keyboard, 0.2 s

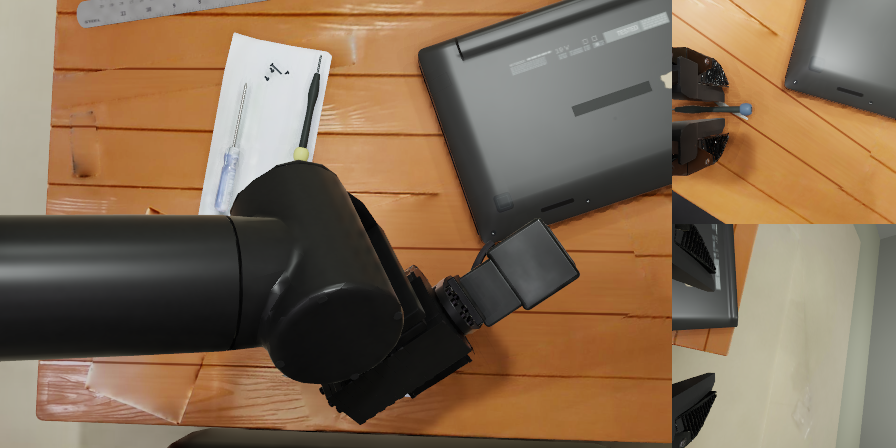R 348 653 202, -18 56 81, 97 -3 23, 82. L 30 817 -2, 14 99 10, 55 0 -84, 18. Camera 836, -7 99 10, 100 7 0

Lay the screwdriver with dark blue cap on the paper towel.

L> d1 x1
